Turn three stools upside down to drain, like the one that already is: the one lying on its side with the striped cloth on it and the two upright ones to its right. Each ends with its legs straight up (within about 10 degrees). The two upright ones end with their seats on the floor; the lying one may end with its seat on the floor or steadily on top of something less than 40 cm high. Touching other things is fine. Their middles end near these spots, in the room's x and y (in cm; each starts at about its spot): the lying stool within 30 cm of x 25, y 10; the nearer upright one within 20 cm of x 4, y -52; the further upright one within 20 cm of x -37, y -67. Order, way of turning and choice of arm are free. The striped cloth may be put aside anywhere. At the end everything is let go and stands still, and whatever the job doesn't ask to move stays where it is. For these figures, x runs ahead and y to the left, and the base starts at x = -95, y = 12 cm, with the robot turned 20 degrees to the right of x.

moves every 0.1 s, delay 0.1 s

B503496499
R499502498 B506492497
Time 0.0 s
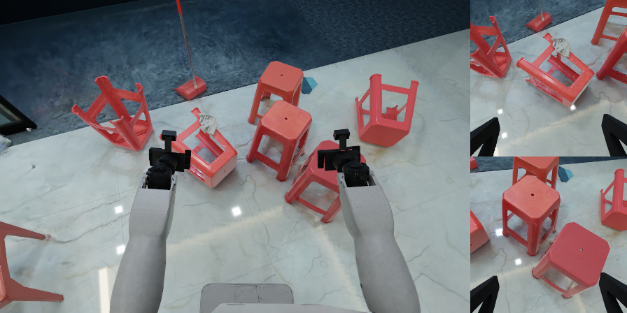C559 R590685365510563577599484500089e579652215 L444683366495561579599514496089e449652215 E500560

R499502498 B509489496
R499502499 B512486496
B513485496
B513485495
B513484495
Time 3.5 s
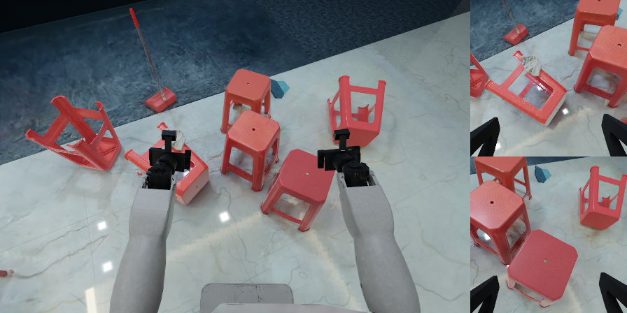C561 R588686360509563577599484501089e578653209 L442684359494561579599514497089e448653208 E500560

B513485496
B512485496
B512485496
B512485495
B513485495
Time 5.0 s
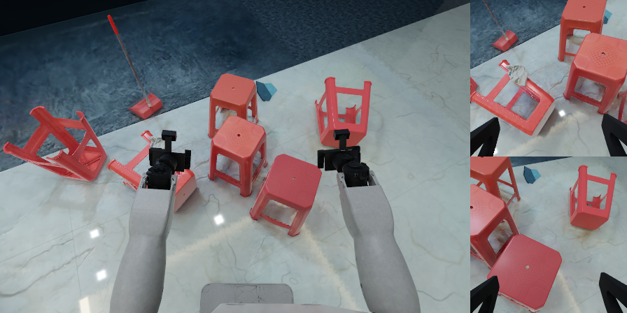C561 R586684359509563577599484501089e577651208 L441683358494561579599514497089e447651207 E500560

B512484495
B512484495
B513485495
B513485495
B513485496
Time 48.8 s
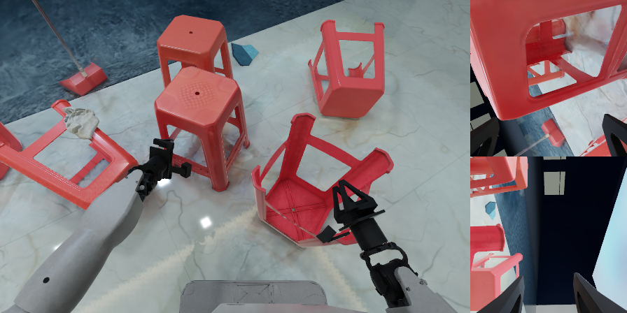C560 R563634308468500595500400500044e611623153 L441678359513559580479580444090e397631214 E500560

B510517506
B511517506
B511517506
B511517506
B511517506
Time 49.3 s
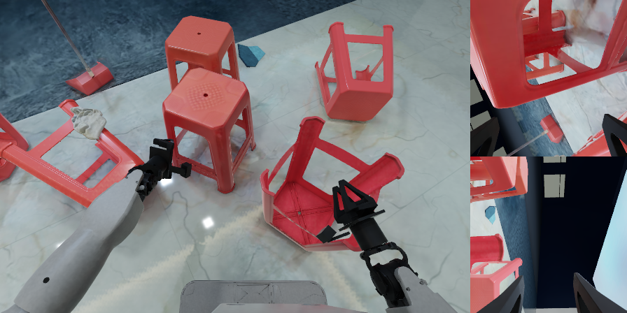C561 R562634305467500594500400500044e612622150 L440678354512559580480580444090e398631208 E500560

B511517506
B511517506
B511516506
B511516506
B511516506
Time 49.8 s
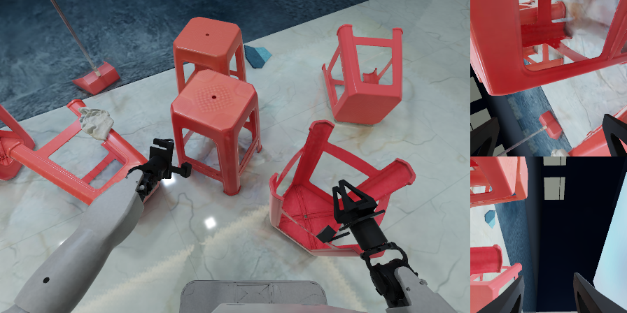C561 R565635308467500594500400500044e615624153 L443679358512559580480580444090e401632212 E500560

B511517506
B511517506
B511517506
B511517506
B511517506
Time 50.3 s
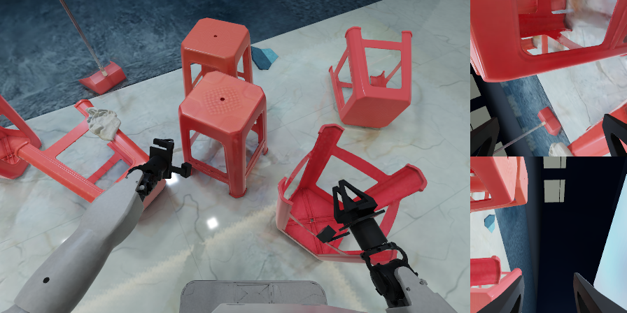C560 R563633308469500595500400500044e610621152 L442677359514559580479580445090e397630215 E500560

B511517506
B511517506
B511516506
B511516506
B511516506
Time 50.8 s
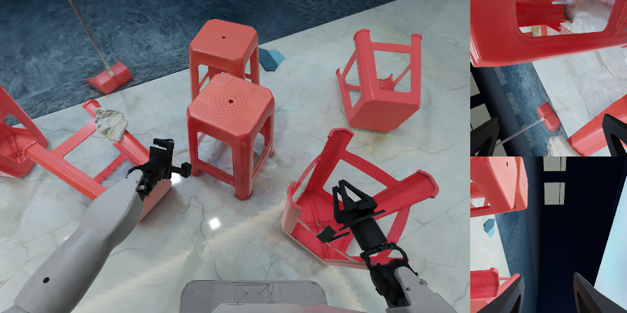C560 R560638306468500595500400500044e608626150 L438682357513559580479580444090e394635212 E500560

B510517506
B510517506
B511517506
B511517506
B511517506
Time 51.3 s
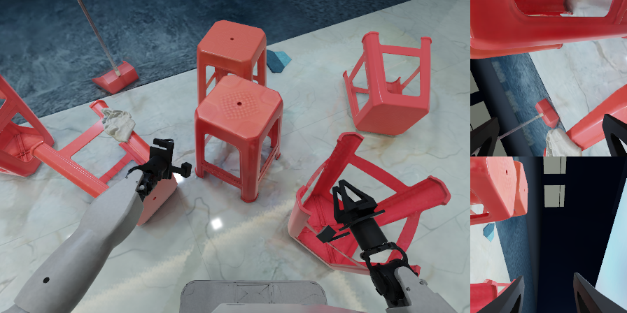C560 R559633306469500595500400500044e606622150 L438677357513559580479580444090e393630213 E500560

B511517506
B511516506
B511516506
B511516506
B511517506
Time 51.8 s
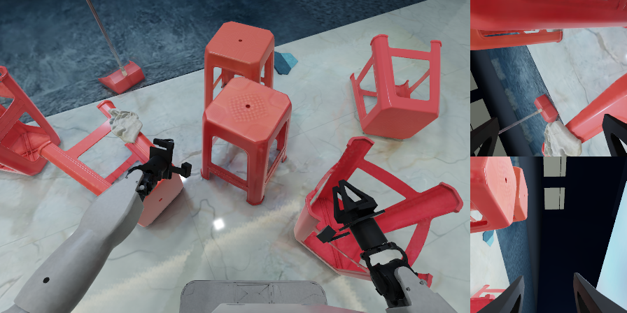C561 R563633307467500594500400500044e613621152 L441676356512559580480580444090e399629210 E500560

B511517506
B511517506
B511517506
B511517506
B511517506
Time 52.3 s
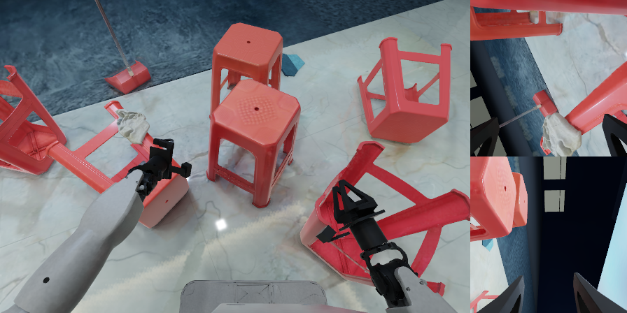C560 R568633311468500595500400500044e616622156 L446677362513559580479580444090e402630217 E500560

B511516506
B511516506
B511516506
B511517506
B511517506
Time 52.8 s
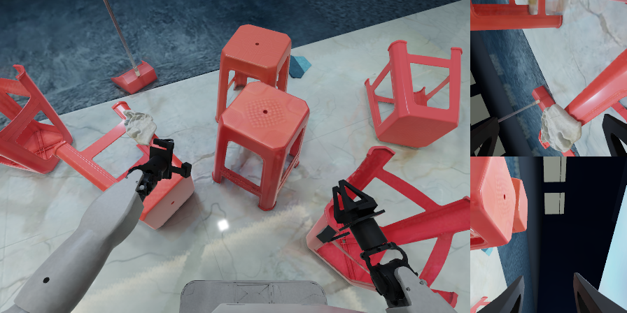C560 R564634308467500595500400500044e614623153 L442678358512559580480580444090e400631212 E500560

B511517506
B511517506
B511516505
B511516506
B511516506
